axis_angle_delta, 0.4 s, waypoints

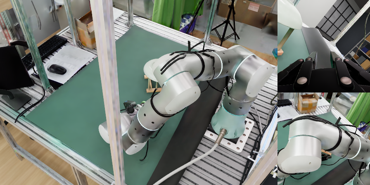R 297 4 93, -34 -94 0, -72 25 65, 24. Camera -54 900 1121, 37 -57 -74, -83 -55 1

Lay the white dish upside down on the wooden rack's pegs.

done
